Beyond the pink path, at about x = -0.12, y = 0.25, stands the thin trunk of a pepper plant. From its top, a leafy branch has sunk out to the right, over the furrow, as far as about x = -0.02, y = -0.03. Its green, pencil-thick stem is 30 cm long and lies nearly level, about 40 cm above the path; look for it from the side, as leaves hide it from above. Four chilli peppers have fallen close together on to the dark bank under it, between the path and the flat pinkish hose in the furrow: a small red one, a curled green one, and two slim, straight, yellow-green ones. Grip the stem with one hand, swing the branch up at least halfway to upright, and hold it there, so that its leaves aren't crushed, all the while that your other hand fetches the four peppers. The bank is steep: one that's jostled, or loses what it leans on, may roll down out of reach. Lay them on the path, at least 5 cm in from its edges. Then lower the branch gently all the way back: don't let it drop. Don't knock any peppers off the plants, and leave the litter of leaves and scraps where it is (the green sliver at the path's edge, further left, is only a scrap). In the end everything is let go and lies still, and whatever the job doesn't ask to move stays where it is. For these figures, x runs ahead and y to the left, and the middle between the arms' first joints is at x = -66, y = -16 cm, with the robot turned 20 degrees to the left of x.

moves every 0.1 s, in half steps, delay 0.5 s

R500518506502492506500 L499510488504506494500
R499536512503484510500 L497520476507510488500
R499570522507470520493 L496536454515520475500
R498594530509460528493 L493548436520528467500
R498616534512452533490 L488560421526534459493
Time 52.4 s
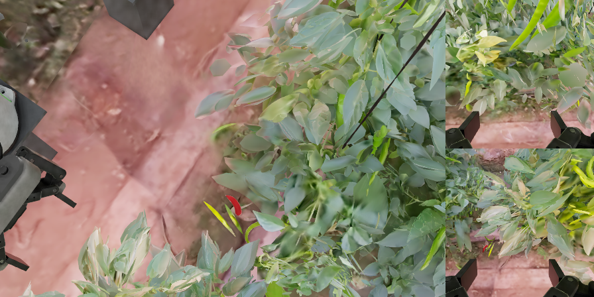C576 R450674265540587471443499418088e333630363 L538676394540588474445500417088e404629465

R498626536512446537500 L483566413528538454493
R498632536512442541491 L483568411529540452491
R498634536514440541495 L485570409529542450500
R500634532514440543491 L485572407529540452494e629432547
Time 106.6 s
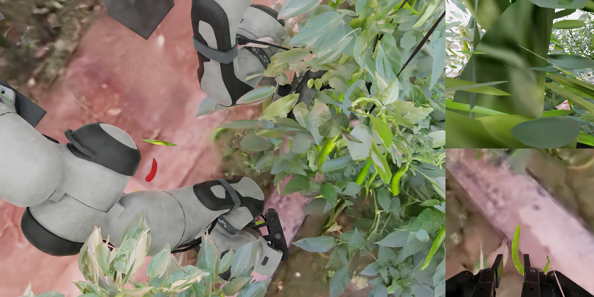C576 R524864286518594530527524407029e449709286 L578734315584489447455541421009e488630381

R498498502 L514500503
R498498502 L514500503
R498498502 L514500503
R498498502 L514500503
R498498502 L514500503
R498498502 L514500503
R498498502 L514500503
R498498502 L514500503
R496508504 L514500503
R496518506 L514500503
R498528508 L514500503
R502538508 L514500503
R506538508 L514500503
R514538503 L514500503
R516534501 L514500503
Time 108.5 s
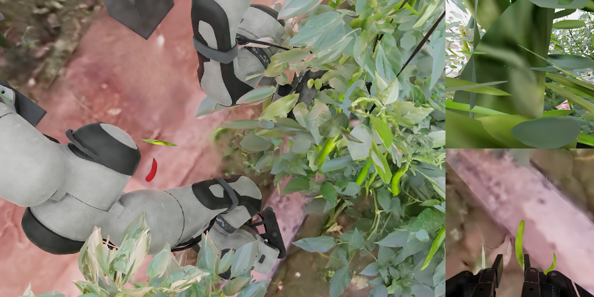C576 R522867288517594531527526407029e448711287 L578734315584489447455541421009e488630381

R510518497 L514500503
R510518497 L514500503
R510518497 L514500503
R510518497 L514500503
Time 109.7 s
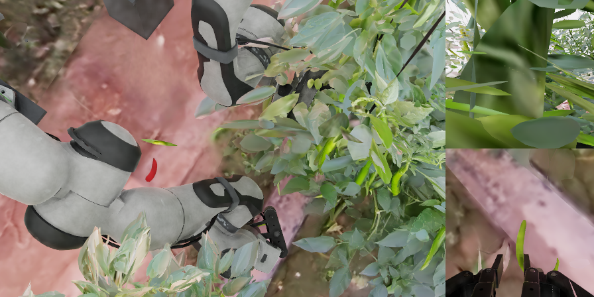C576 R523869288517593531528526407029e448715289 L578734315584489447455541421009e488630381

R508506498 L514500503
R510504495 L514500503
R512504493 L514500503
R512502493 L514500503
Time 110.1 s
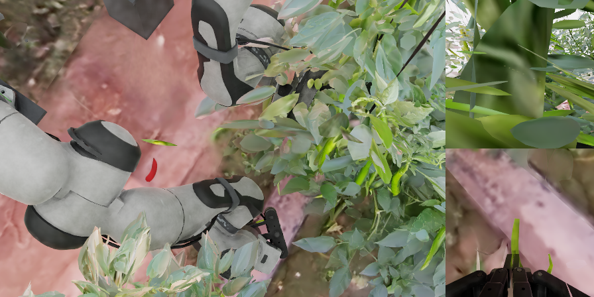C576 R524870288518593531528526407002e448715289 L578734315584489447455541421009e488630381

R510502495 L514500503
R508502498 L514500503
R504502498 L514500503
L514500503
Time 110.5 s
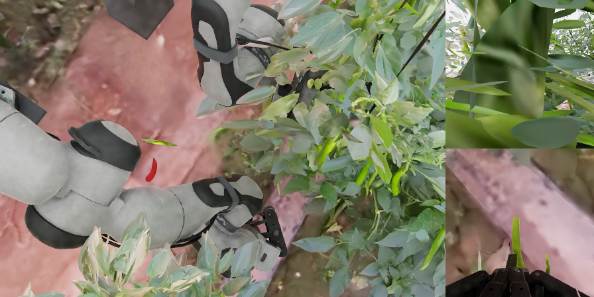C576 R523870289517593531528526407000e448715289 L578734315584489447455541421009e488630381

L514500503
L514500503
L514500503
L514500503
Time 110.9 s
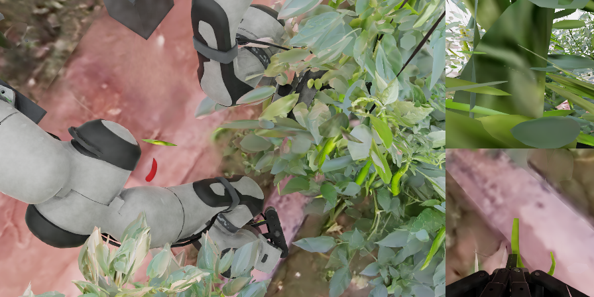C576 R524870288518593531527525407000e448716290 L578734315584489447455541421009e488630381

L514500503
L514500503
L514500503
R498492500 L514500503
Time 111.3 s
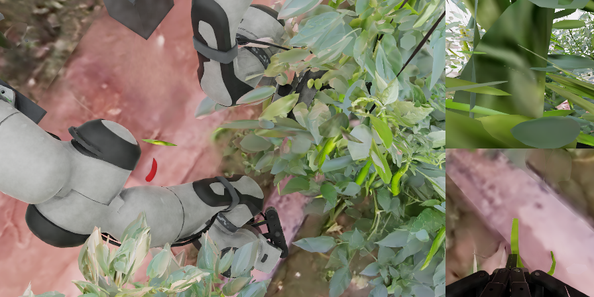C576 R525871288519594530527524407000e448717290 L578734315584489447455541421009e488630381

R496486498 L514500503
R494478496 L514500503
R490470495 L514500503
R490468495 L514500503
R492464494 L514500503
R492470498504498504535 L514500503
R494476500504498504535 L514500503
R490482505504498504532 L514500503
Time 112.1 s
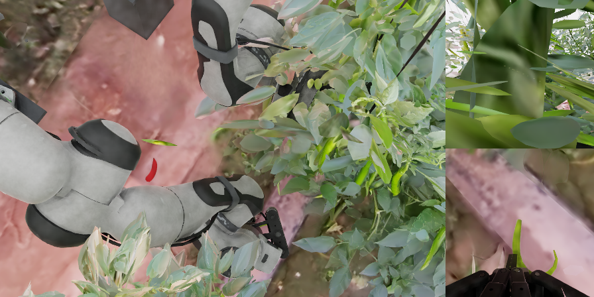C576 R525870287520594529527523406000e448716290 L578734315584489447455541421009e488630381

R486486507504498504522 L514500503
R486486507504498504512 L514500503
R486486507504498504500e508476496 L514500503
R486486507504498504500e508476496 L514500503
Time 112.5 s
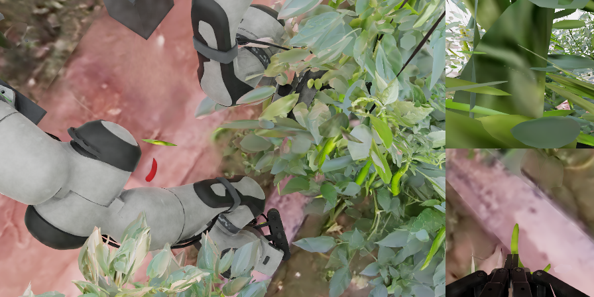C576 R527868286520594528527523406008e448715289 L578734315584489447455541421009e488630381

R486486507504498504500 L514500503
R488486505504496504500 L514500503
R488488503 L514500503
R490492499 L514500503
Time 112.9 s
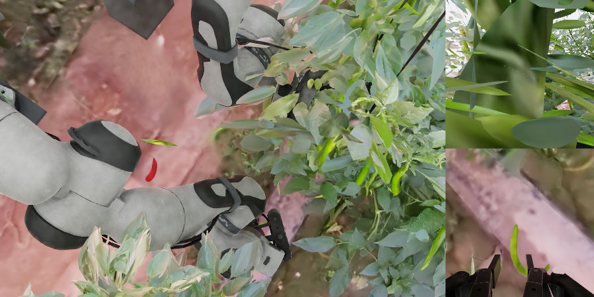C576 R527868286520594528526523406035e448714289 L578734315584489447455541421009e488630381

R492496498 L514500503
R496500500 L514500503
L514500503
R500504502 L514500503
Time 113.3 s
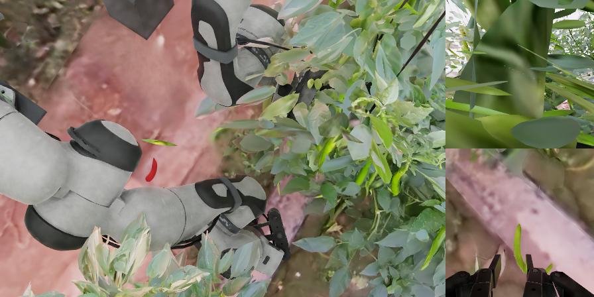C576 R526867287520593530526524407035e449713288 L578734315584489447455541421009e488630381

R502504500 L514500503
R504504500 L514500503
R504504500 L514500503
R504504500 L514500503
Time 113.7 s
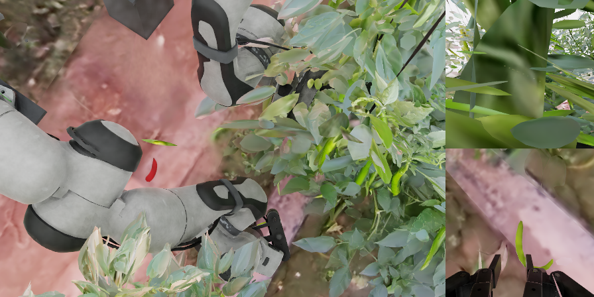C576 R525865286518593531527525407035e449711288 L578734315584489447455541421009e488630381

R504502498 L514500503
R504502498 L514500503
R504502498 L514500503
R504502498 L514500503
R504502498 L514500503
R504502498 L514500503
R502504498 L514500503
R502504500 L514500503
R500504500 L514500503
R500504500 L514500503
Re500504504 L514500503
R500504500e502502506 L514500503
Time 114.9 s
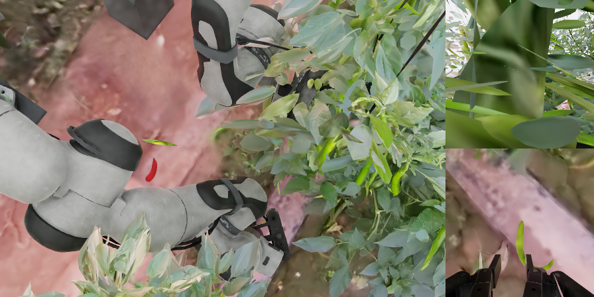C576 R525865287518593531527525407035e449711288 L578734315584489447455541421009e488630381

R498502500500500498500e504500508 L514500503
R496502502500498496500e507496510 L514500503
R496502500500496494500e509494514 L514500503
R494500498500496492500e511492515 L514500503
R494498496500496492500e513490519 L514500503
R496496496497496490500e515488521 L514500503
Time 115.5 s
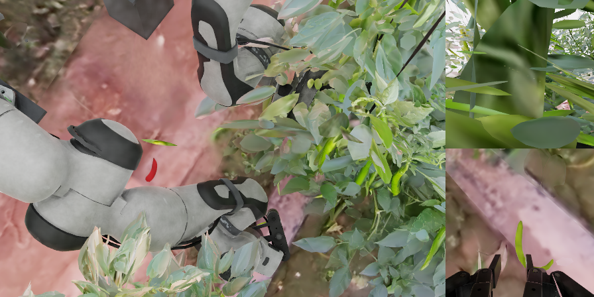C576 R525866286519593531526525407035e449711289 L578734315584489447455541421009e488630381

R496494496497496488500e517484521 L514500503
R496490494495496488500e517482521 L514500503
R498486492493496488500e517478521 L514500503
R497484490493496488500e517476521 L514500503
